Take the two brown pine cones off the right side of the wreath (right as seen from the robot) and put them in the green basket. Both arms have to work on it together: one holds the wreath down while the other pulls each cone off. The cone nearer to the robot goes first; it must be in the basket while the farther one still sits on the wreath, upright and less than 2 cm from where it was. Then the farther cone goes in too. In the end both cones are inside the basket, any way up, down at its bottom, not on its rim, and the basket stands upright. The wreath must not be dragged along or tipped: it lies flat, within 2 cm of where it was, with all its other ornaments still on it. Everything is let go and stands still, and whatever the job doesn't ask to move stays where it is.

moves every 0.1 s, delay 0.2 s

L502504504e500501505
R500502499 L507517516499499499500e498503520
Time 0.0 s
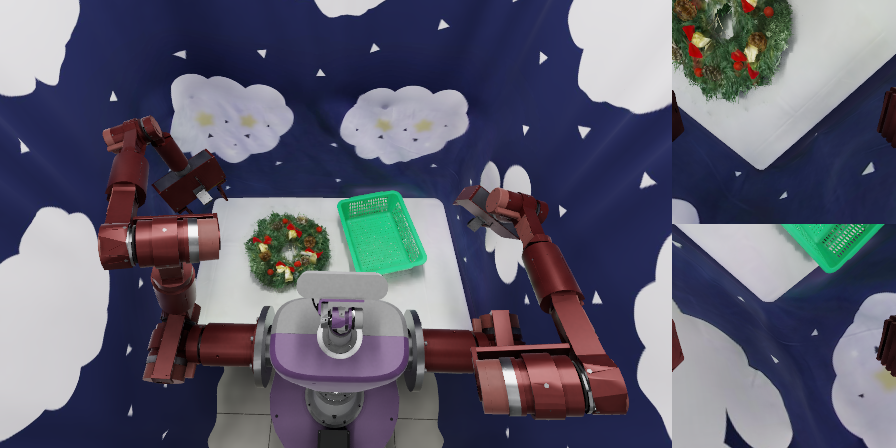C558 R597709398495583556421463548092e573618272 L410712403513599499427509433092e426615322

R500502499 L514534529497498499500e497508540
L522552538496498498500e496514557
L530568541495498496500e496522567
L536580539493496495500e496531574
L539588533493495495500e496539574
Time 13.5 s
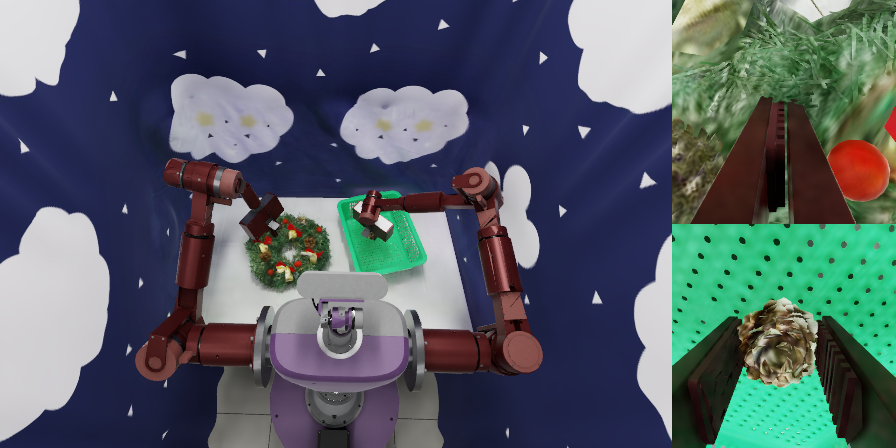C558 R539808437508599511426499568032e597680391 L445800429530594482443502418000e416657388

hold
hold
R500500500500500500519
R500500500500500500519
R500500500500500500513
hold
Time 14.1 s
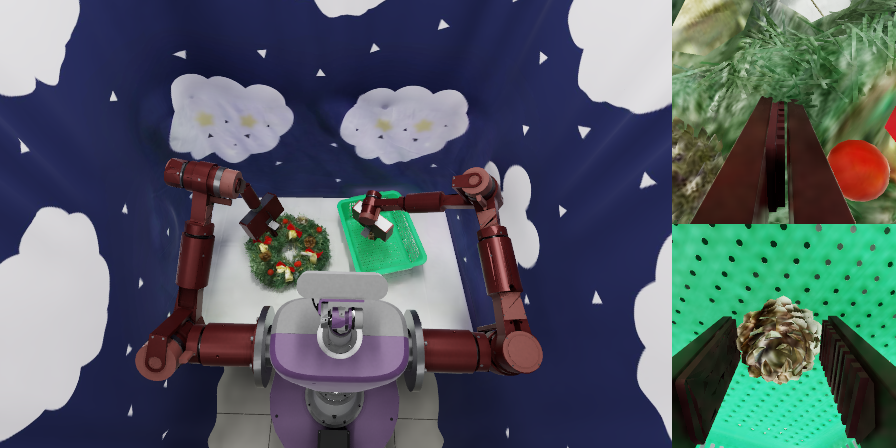C558 R538808437508599511426499568044e597680391 L445800429530594482443502418000e416657388

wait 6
R497492500500498500500e500496499
R488470501498494500500e498485495
R478446500496489501500e495475491
R472433497496486502500e494469488
R473437493496487502500e494471488
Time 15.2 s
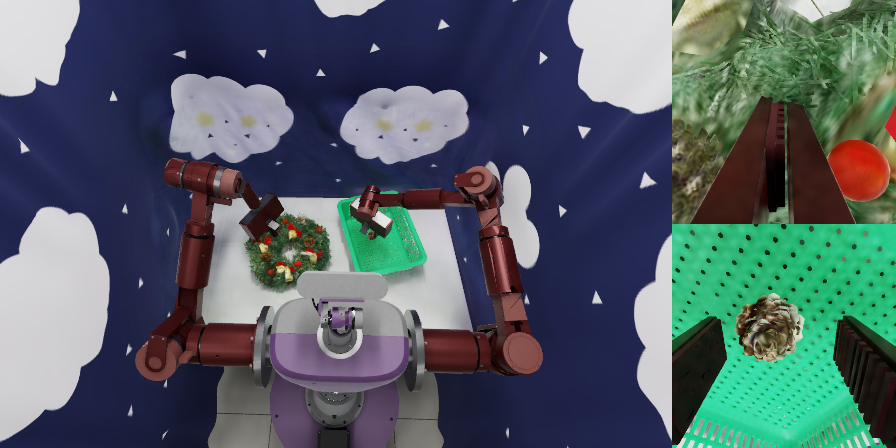C558 R535799437507599509422500562050e596677390 L445800429530594482443502418000e416657388

R482457493497491502500e496481491
R492482497499496501500e499492496
R499496500
hold
hold
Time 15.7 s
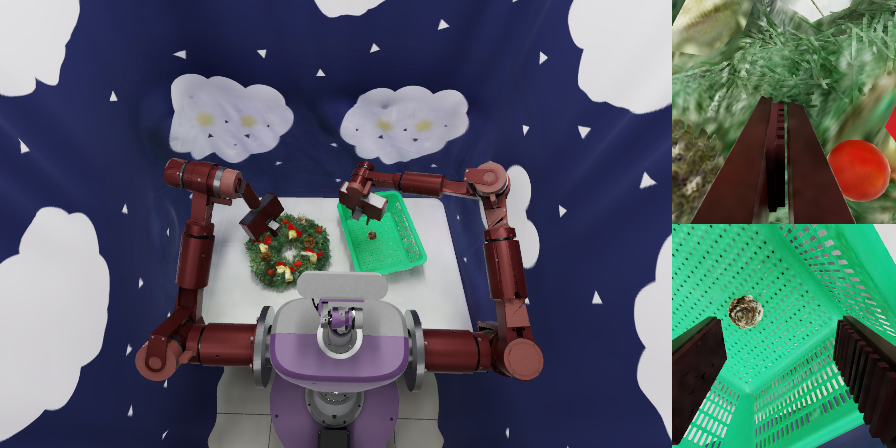C558 R525777436503600506413500549050e593667386 L445800429530594482443502418000e416657388

hold
R493501500500497500500e495504502
R473504499500489500500e482514505
R449508496500480500500e466527508
R432512490499474500500e453538507
R424514482498472500500e447543503
R425514475497473501500e446544498
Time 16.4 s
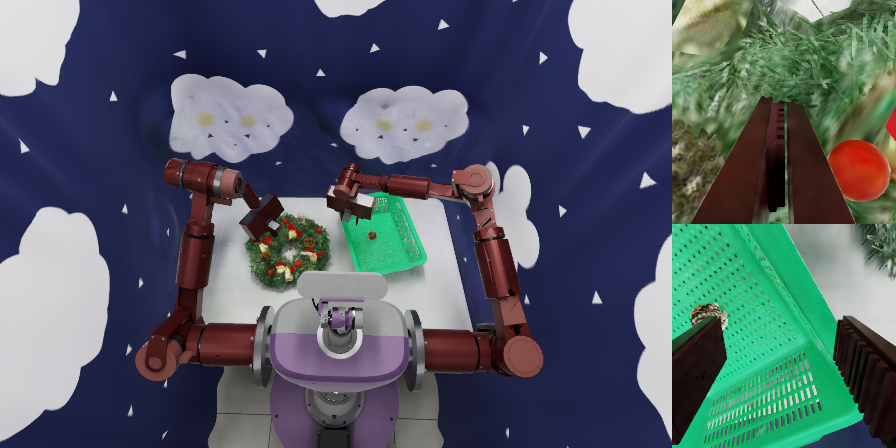C558 R511779435502600506404500529050e585674388 L445800429530594482443502418000e416657388

R435514471496476501500e451541494
R451512473495481501500e461533492
R470508481497489500500e475520493
R488503492499496500500e490508497
R497501498
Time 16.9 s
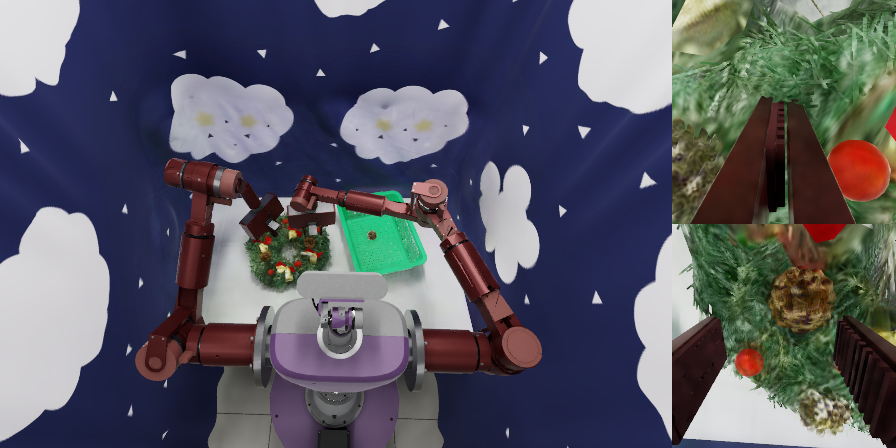C558 R479785425500600501401500487050e562693387 L445800429530594482443502418000e416657388

hold
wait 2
R500504500
R500508500
R500510500
R500510500e502516503
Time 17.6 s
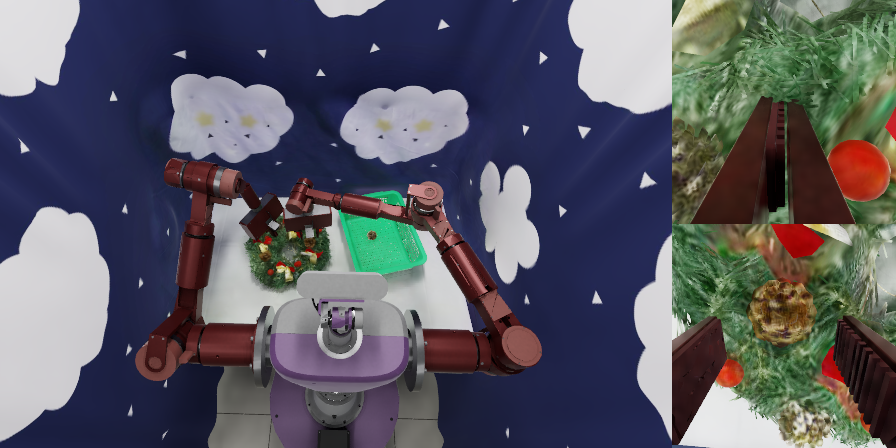C558 R477787423500600501401500485050e560695387 L445800429530594482443502418000e416657388

R500510499e503518503
R499511498
R500512500
R500514500
R500513500
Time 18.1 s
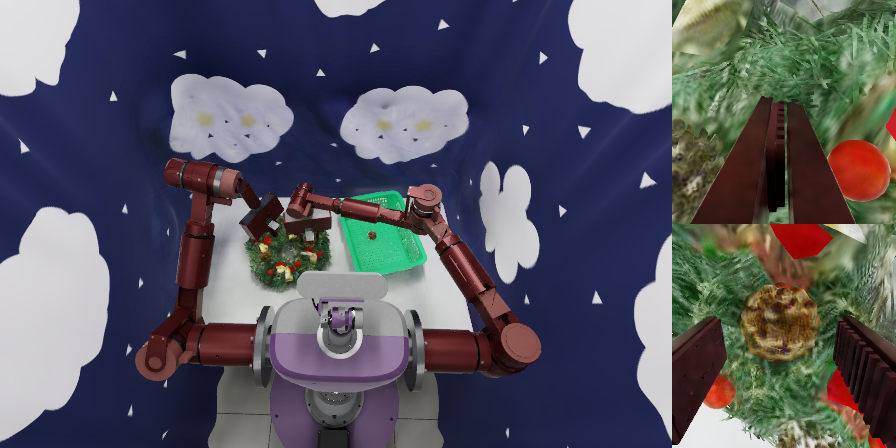C558 R477792423500600501401500485050e560701388 L445800429530594482443502418000e416657388

R501511500e502517501
R500507499e503516501
R500505499
R500502500500500500460
R500501500500500500460
